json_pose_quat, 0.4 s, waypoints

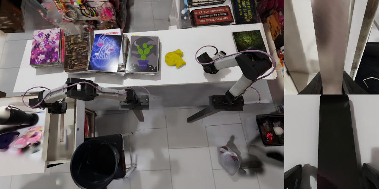R 285 -256 13, 55 -48 -68, -66 -75 -1, 72. L -92 786 51, -18 11 -98, 13 -98 -13, 21. Camera -250 195 1048, 27 6 -96, 2 -100 -5
{"right": {"position": [0.285, -0.256, 0.013], "rotation": [0.139, 0.857, -0.325, 0.375], "gripper": 0.072}, "left": {"position": [-0.092, 0.786, 0.051], "rotation": [0.062, -0.992, -0.070, 0.087], "gripper": 0.021}}

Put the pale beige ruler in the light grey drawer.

{"right": {"position": [0.280, -0.255, 0.008], "rotation": [0.135, 0.865, -0.323, 0.361]}, "left": {"position": [-0.116, 0.815, -0.027], "rotation": [0.063, -0.993, -0.053, 0.082], "gripper": 0.010}}
